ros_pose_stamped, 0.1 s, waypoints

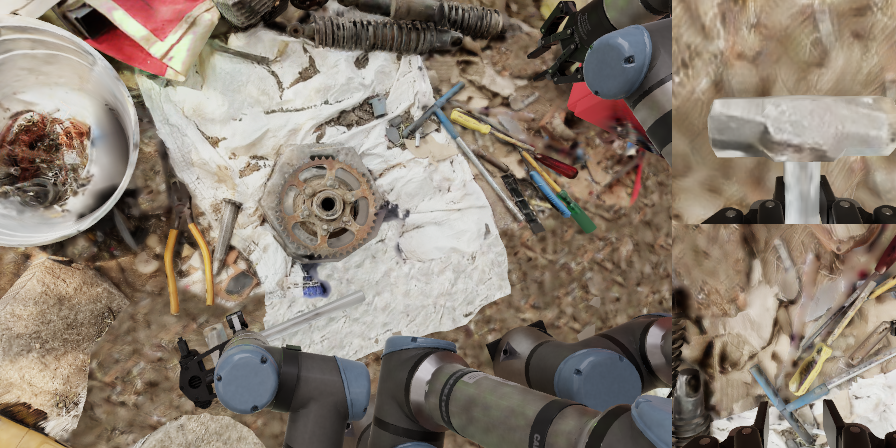R 543 -300 196, 0 14 -99, -99 17 2, 40. L 253 340 22, 0 -1 -100, 100 2 0, 25. Camera 365 302 899, 5 -22 -98, -34 -92 19
right_pose: {position: {x: 0.5428, y: -0.3001, z: 0.1963}, orientation: {x: -0.643, y: 0.763, z: 0.051, w: 0.046}}
right_gripper: {position: 0.0401}
left_pose: {position: {x: 0.2531, y: 0.3403, z: 0.0218}, orientation: {x: 0.700, y: 0.714, z: -0.005, w: 0.002}}
left_gripper: {position: 0.0251}

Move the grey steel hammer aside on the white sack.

right_pose: {position: {x: 0.5428, y: -0.3000, z: 0.1964}, orientation: {x: -0.645, y: 0.761, z: 0.053, w: 0.045}}
right_gripper: {position: 0.0399}
left_pose: {position: {x: 0.2532, y: 0.3405, z: 0.0217}, orientation: {x: 0.698, y: 0.716, z: -0.004, w: -0.001}}
left_gripper: {position: 0.0421}
